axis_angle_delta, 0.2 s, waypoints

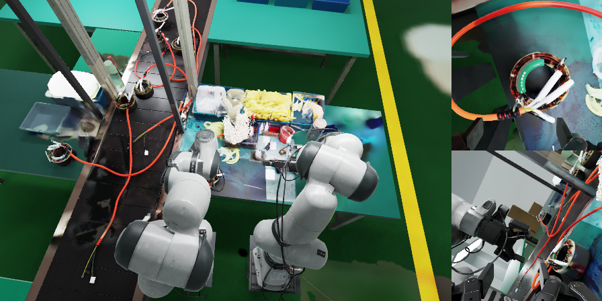R 369 -129 222, -1 100 0, 48 0 -88, 60. L 318 118 167, -1 0 -100, 94 -35 0, 89. Camera -127 22 1278, 46 3 -89, 7 -100 1

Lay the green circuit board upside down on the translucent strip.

right position: 0.0 0.0 0.0; rotation: 0.08 0.30 -0.95 0.1; gripper: 6.0
left position: -0.2 0.1 0.0; rotation: 0.29 -0.68 0.67 0.5; gripper: 8.9
